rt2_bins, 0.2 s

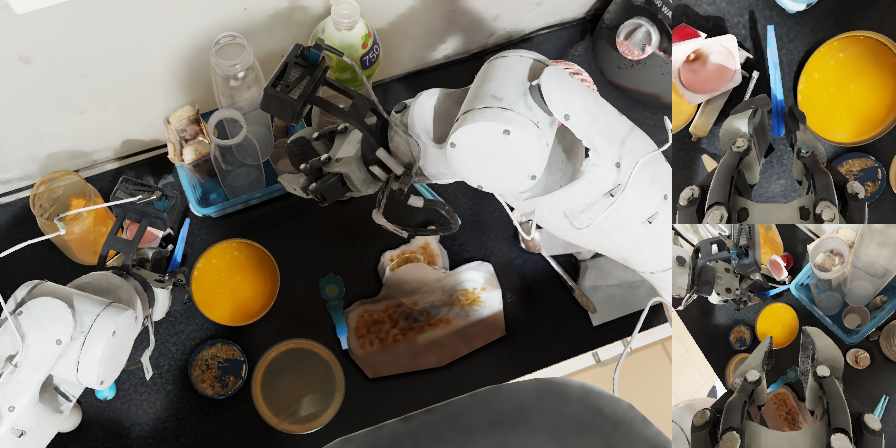R 472 -43 215, 35 67 -65, 71 -64 -28, 23. L 472 127 38, 40 -30 -87, -60 -80 0, 11. Camera 178 15 896, 31 -11 -94, -34 -94 0

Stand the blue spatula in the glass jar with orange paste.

0 135 149 131 126 135 134 207 127 131 129 117 115 132 244
